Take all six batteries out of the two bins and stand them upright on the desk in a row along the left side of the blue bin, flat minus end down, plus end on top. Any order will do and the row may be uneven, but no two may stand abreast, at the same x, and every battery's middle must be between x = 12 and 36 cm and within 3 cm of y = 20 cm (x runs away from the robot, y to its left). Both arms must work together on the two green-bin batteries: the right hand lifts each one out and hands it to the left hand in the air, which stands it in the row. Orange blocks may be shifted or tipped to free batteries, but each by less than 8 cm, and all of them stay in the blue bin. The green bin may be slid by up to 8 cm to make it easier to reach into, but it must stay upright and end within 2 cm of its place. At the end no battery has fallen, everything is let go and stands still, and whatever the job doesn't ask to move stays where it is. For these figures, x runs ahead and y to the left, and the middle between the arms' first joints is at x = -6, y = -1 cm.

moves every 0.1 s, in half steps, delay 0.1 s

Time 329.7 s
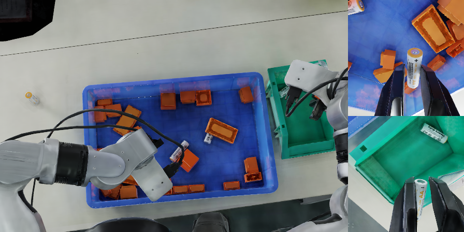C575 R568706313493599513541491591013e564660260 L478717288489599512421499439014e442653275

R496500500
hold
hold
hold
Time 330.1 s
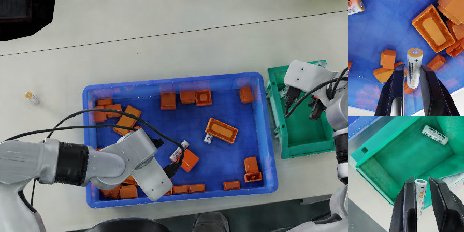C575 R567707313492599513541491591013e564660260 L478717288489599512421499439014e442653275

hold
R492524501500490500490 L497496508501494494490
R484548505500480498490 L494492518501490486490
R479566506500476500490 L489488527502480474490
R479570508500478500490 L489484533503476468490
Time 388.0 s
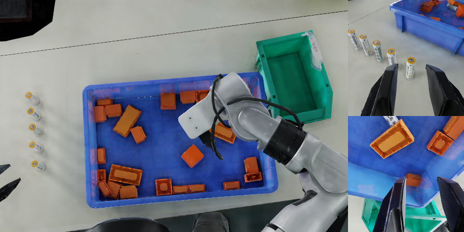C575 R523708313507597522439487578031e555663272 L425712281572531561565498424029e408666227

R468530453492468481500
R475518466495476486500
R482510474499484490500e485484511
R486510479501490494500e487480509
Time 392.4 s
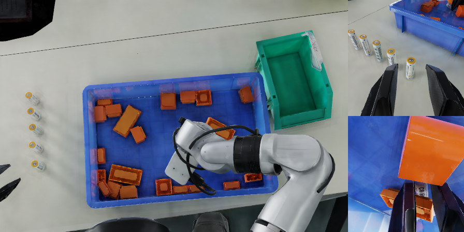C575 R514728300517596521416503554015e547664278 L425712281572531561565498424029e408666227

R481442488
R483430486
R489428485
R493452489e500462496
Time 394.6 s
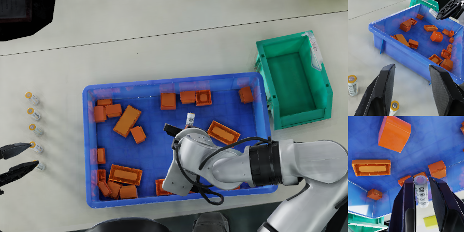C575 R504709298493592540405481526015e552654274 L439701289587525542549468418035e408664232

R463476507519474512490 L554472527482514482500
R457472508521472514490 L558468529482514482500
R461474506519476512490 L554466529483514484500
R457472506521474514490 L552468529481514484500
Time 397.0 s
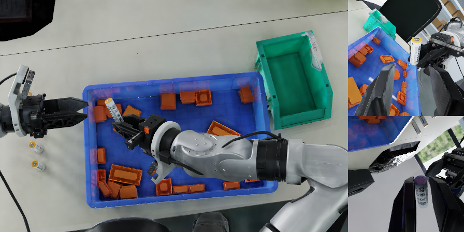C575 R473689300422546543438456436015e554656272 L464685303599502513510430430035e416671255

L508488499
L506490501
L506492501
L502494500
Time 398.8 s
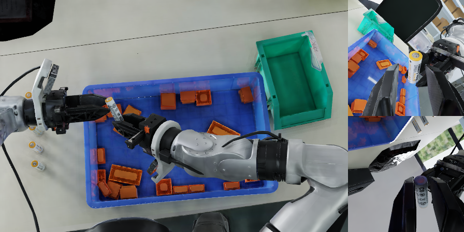C575 R473689301422545544438456435015e554656272 L474684305599503511510430429027e418672257

L516496501
L514496501502500498493
L510496501502500498493
L508496501502500498476
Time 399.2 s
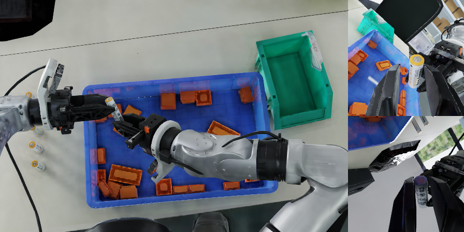C575 R473689301422545544438456435015e554656272 L476684305599503511510430429022e418672258

L506496501500500498479
L506496501500500498487
L506498501500500498487e502510500
L504498500500500498487
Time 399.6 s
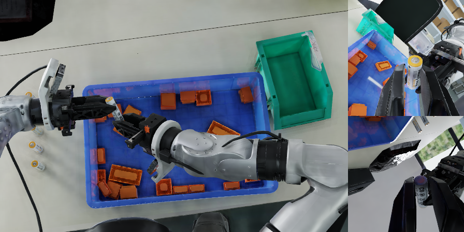C575 R473689301423545544437456436014e554656272 L476684305599503511510430429013e418672258

L504496500
L504496500
L504498500
L504498500
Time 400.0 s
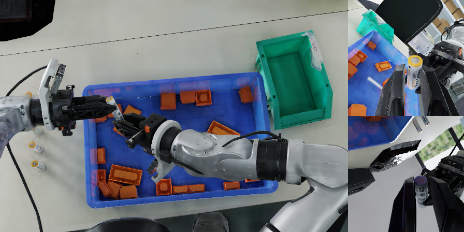C575 R473689301423545544437456436014e554656272 L477684305599502511510430429013e418673258

L504498500
R498500498498500500514 L502496498
R498498498498500500509 L502496498
R498496500498500500506 L502494500
R502496502 L498496502
R512494495 L492498501
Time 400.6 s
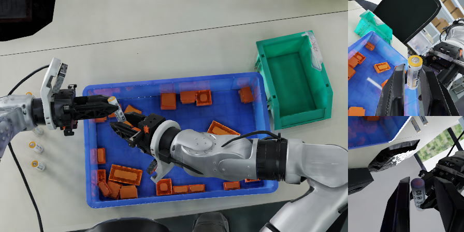C575 R472688300422545544438456435023e554655272 L478683305599502510508431429013e419673258

R521488490 L488500501
R534480481 L474498500
R541476472 L462500499
R547472472498498498507 L462504495505494507490
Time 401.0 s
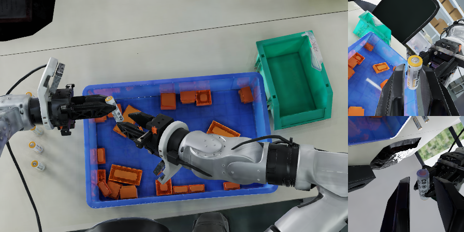C575 R477685300423545545437457436023e557653268 L476682305600501510508431428013e418673257

R547468470498496498507 L471506491511490513490
R544460476 L464514479520484520490
R542454480 L453518468526480524490
R523472486494498499500 L444524459526480522490
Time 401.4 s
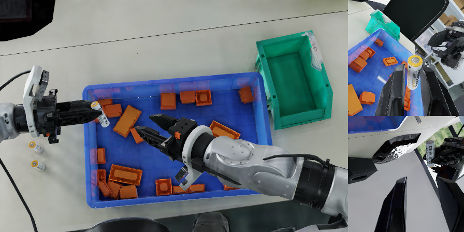C575 R486677296423544545437458434029e564649257 L469685302598509517519436425013e414670251

R513494493492500499500 L446522457526484518490
R504506498494502501500 L451520461525486516490
R504504502 L451522463525486516490
R504504504 L447524463525488516490
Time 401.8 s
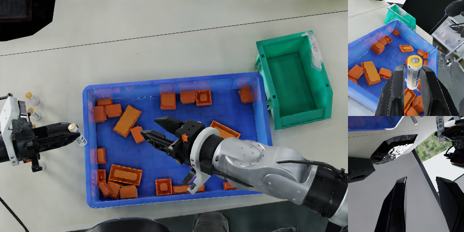C575 R487674294422545544439458434029e565647253 L459691295594518530535449421013e409665238

R504504502 L443528461523486516490
R504504502 L441530460523488516490
R504504502 L442534458523486516490
R502504502 L441536460522486518490
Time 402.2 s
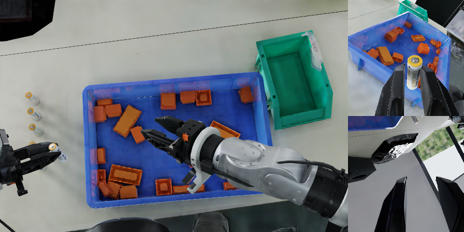C575 R488674294422545544438457434029e565647253 L449697288589523540545463419013e408660231

R502502502 L437540460522484522490
L435544460522482524490
L443542463518484522490
L449542465520484526490
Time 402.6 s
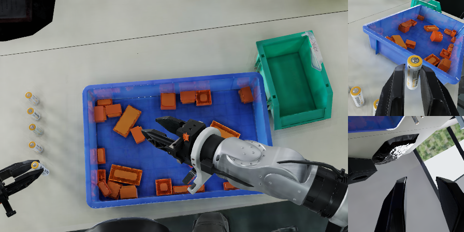C575 R488675295422545544438456435029e565648253 L439703282582525552556479420013e408659228

L453546466524480528490
L469564471514486521490
L484576478505496512490
L491576485495500508490e504568478
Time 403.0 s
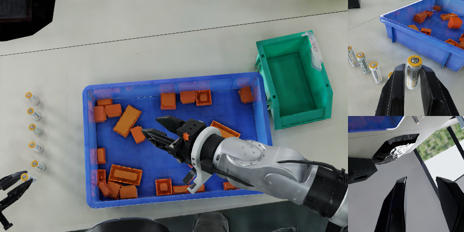C575 R488675295422545544438456435029e565648253 L434710279574525563566496425013e408664225

L490572483493502509490e508558481
L487554485491502509490
L489540489493502509490
L491532485491500507490
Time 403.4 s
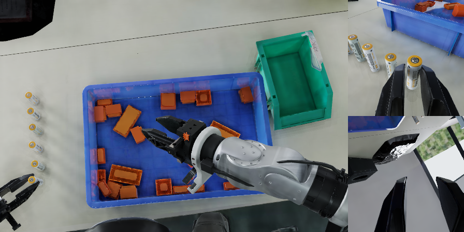C575 R488675295423545544438456435029e565648253 L433720279573525563566498425013e409675223

L494528483491500505490
L494522483492500503517
L494520483492500503517
L494516483492502503513
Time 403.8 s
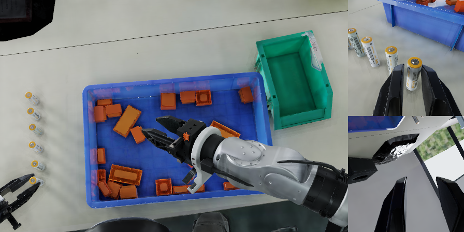C575 R488675295423545544438456435029e565648253 L433722279573526564566499425022e410677223

L494512483492502503500
L486508477492500503500
L480506474492498503500
L471492467494500503500
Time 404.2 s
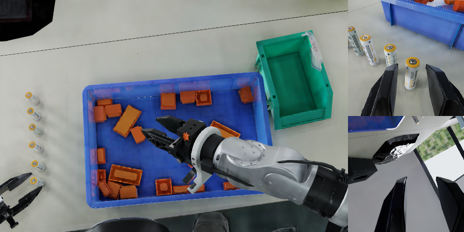C575 R488675295423545544438456435029e565648253 L433722278573526563565498424029e410677223

L467480465494500503500
L469480469494500503500
L480480478
L488480483
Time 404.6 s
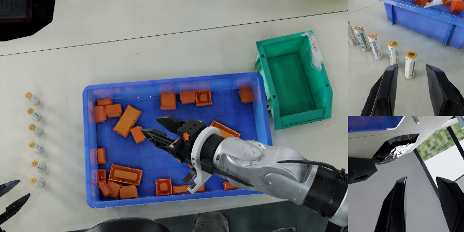C575 R488675295422545544438456435029e565648253 L428718274573527563566498425029e409673222

L490482483496500504500
L492488483
L491490485496500504500
L491492485494500503500
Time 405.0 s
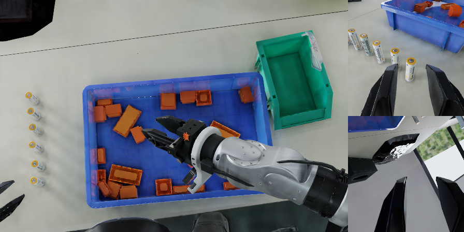C575 R488675295422545544438456435029e565648253 L427714273573527563566498425029e408669222

L491492485494500503500
L491494485494500503500
L491498485494498503500
L493504487494498503500
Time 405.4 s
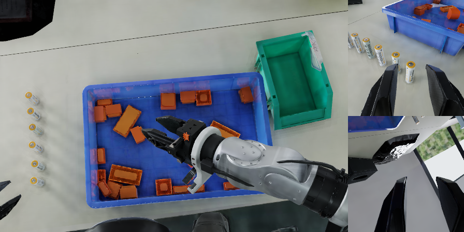C575 R488675295422545544438456435029e565648253 L426711273573527563566498425029e408666222

L495508488494500503500
L495510488494500503500
L493510487494500503500
L495510488494500503500
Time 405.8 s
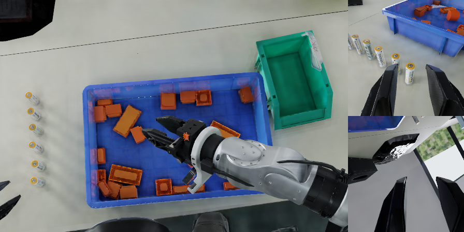C575 R488675295422545544438456435029e565648253 L426710273573527563566498425029e408665222

L495508489494500503500
L497506492
L498504496
hold
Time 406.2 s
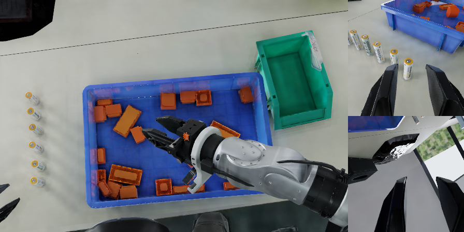C575 R488675295422545544438456435029e565648253 L426711272573529562566497425029e408665222

hold
hold
hold
hold
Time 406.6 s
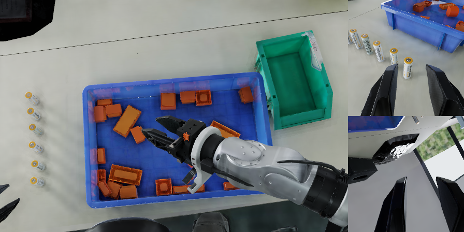C575 R488675295422545544438456435029e565648253 L426711271573529562566497425029e408665222

hold
hold
hold
hold
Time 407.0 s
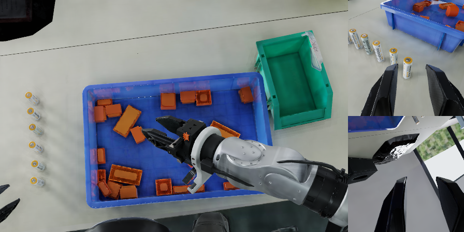C575 R488675295422545544438456435029e565648253 L426712271573529562566497425029e408665222

hold
hold
hold
hold
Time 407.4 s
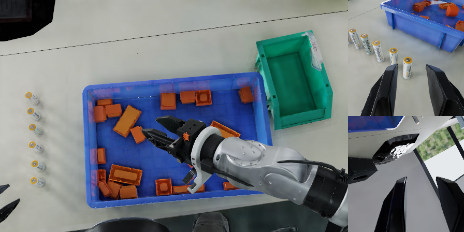C575 R488675295422545544438456435029e565648253 L426712271573529562566497425029e408665222

done
